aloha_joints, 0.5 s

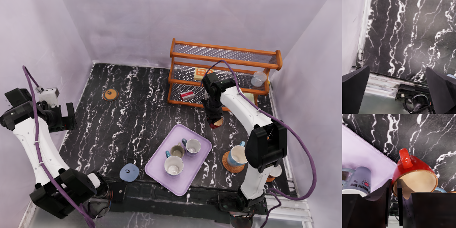R joints 25 110 96 -68 2 10, 331 -152 127, 14 2 -99, 25 -97 1, 6. L joints 43 69 73 -66 14 24, 199 454 222, 49 13 -86, 27 -96 1, 89. Camera -93 7 893, 50 3 -86, 9 -100 1
[0.750, 1.202, 1.268, -1.153, 0.252, 0.410, 1.00, 0.444, 1.926, 1.675, -1.180, 0.032, 0.181, 0.06]

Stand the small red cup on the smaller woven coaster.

[0.750, 1.202, 1.268, -1.153, 0.252, 0.410, 1.00, 0.251, 1.846, 1.525, -1.125, 0.010, 0.124, 0.00]
